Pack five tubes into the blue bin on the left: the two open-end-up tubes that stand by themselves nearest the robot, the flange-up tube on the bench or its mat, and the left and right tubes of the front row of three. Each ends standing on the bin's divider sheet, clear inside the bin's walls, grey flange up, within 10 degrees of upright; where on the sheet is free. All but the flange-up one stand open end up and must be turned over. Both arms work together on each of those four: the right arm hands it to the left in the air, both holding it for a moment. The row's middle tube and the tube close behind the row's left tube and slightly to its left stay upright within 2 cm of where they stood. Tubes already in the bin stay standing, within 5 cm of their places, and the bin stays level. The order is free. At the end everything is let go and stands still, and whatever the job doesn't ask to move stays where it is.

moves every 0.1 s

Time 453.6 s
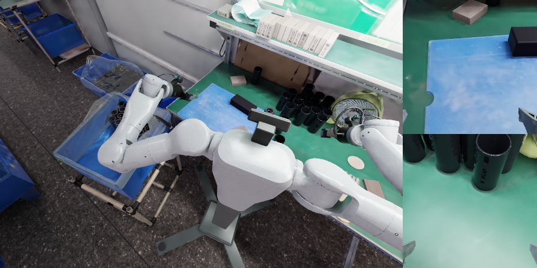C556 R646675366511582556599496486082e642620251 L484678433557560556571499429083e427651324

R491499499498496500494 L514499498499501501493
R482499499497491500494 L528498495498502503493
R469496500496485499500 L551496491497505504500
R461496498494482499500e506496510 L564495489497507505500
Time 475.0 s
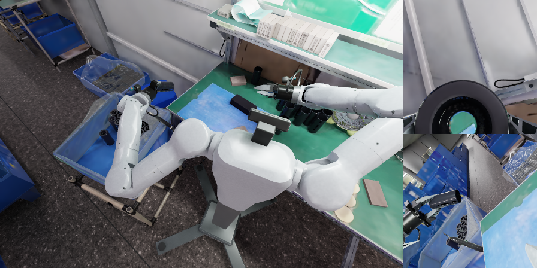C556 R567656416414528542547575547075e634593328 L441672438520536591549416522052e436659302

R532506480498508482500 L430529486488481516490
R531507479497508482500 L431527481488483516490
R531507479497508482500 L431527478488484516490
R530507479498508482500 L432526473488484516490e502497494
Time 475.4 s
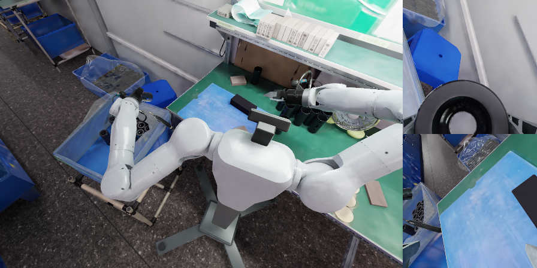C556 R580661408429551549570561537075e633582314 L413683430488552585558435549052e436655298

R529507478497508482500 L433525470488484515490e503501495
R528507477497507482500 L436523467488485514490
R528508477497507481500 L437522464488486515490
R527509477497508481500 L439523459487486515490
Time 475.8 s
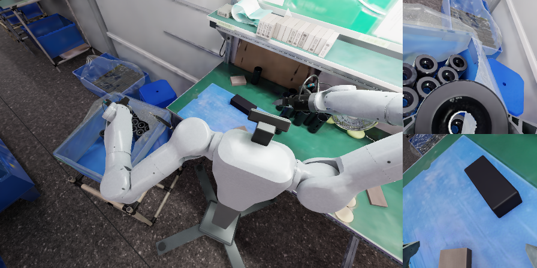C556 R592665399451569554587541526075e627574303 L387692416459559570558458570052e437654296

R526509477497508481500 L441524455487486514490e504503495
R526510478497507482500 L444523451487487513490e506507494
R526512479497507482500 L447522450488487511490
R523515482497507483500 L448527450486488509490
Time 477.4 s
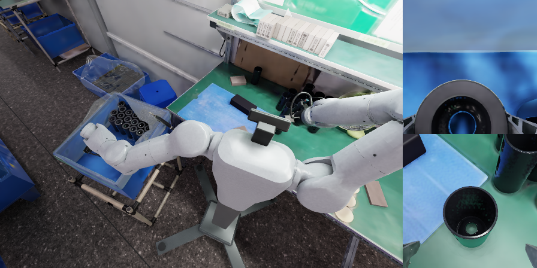C556 R609684392496585553600500508075e616569308 L342743384451585521539499592052e429658325

L500503500
hold
hold
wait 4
R499512508 L500500499500500500516
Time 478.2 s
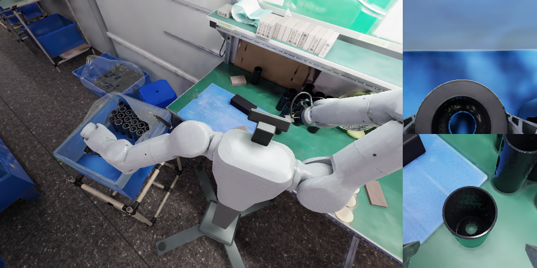C556 R609684393496585553600500507075e617570310 L342743384452585521539500592053e429658326

R498524516 L500500500500500500516
R496532517 L500500500500500500512
R496533516
R497526512
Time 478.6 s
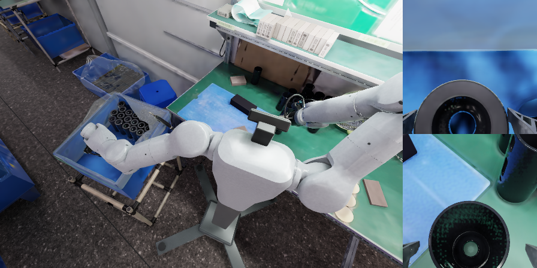C556 R608695400496584553600500507075e619575322 L342743384452585521539500592066e429658326

R498520508
R499510504500500500460
R499504501500500500460
R500501500500500500472
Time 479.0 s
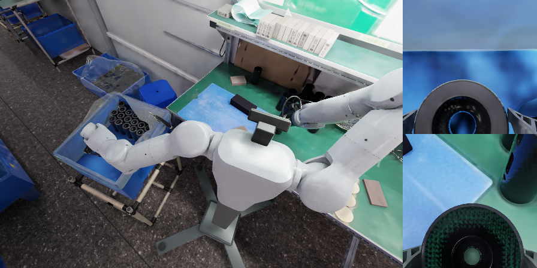C556 R608698402496584553600500507051e619578326 L342743384452585521539500592066e429658326

R500501499499500500484
R500501499499500500484
R500501499500500500484
hold
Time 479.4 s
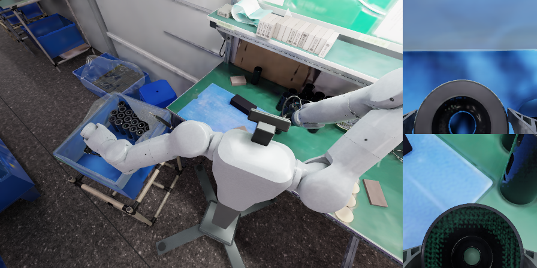C556 R608698402496584553600500507051e619578326 L342743384452585521539500592066e429658326

hold
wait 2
R500490499 L500487500
R500479499 L500475500
R497459504501499501490 L501457500502500504510
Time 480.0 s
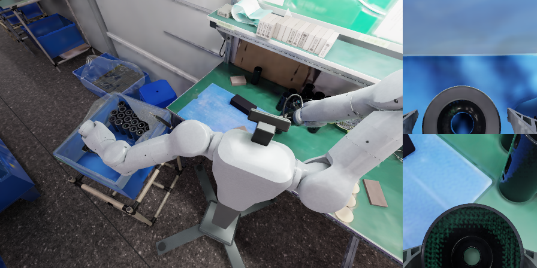C556 R608694400496586551600501507051e618575322 L342737384451585520539500592068e429656322

R494446507502499503490 L503446498503500507510
R481436516506497510490 L506447498506501511505
R471434523508495517490 L509453498508501514500
R461443528509494523490 L523461507510502511500
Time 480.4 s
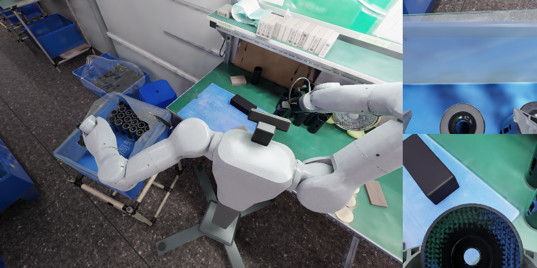C556 R598672405477581555597519513051e619571310 L345717384439574528540499592075e432654307

R456452530510493526490 L534464519512505506500
R453464528509492528490e529521507 L544468533514508500500
R453470527509493529490 L549471538514508497500
R451474526508493529490 L553474544515509494500
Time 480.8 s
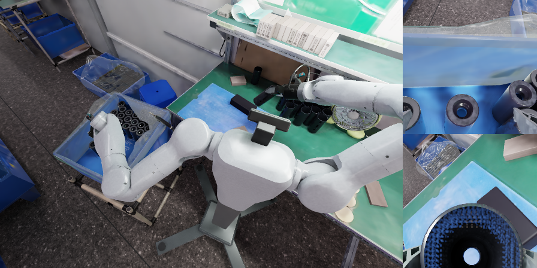C556 R578657416443557559581552528051e629579314 L363705398443567547549482585075e437656299

R451477524507492528490 L555477546515510492500
R450481523508492528490 L555478543514510491500
R449485522508493528490 L557478541514511490500
R447490519506492528490 L559477537514512489500
